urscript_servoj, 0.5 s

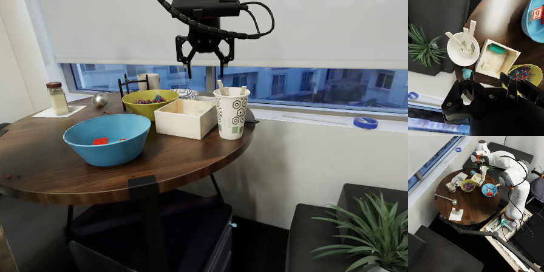R joints 40 10 -50 -112 15 123 -57, 600 -66 139, 7 6 -100, -64 77 0, 78. Camera 152 -488 253, 65 63 -42, 69 -73 -3
servoj([0.6978, 0.1767, -0.8743, -1.9544, 0.2544, 2.1425, -0.9863])
rq_move(29)

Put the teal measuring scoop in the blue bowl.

servoj([0.4851, 0.4760, -0.7462, -1.6165, 0.4435, 2.0287, -1.0234])
rq_move(30)
